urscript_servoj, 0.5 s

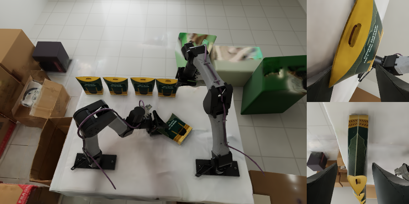R joints 19 134 136 -87 -6 112, 438 -107 132, 4 13 -99, -100 6 -3, 56. L joints -47 105 26 51 25 -80, 183 -39 36, 24 -87 -42, 16 -40 90, 63. Camera -197 -6 959, 51 3 -86, 5 -100 -1
servoj([0.3234, 2.3385, 2.3653, -1.5156, -0.1129, 1.9564]) # right
rq_move(91) # right
servoj([-0.8214, 1.8270, 0.4548, 0.8838, 0.4283, -1.4005]) # left
rq_move(72) # left

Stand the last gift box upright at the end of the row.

servoj([0.2638, 2.3077, 2.4515, -1.5941, -0.1132, 1.9336]) # right
rq_move(92) # right
servoj([-0.8278, 1.8841, 0.4724, 0.9744, 0.4072, -1.4241]) # left
rq_move(112) # left
